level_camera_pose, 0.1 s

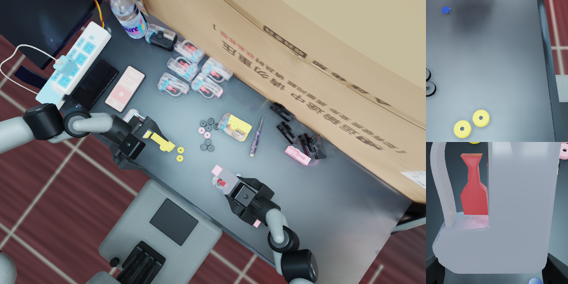R 47 742 -65, -63 64 44, 59 3 81, 55. L -161 689 26, 65 60 -46, -59 2 -81, 89. Camera 834, -1 100 8, 100 1 0
R512685234437564544559503581055 L460672257565560454441502419089

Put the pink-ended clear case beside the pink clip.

R517685229458586530558500581045 L448673255548580465441500419089
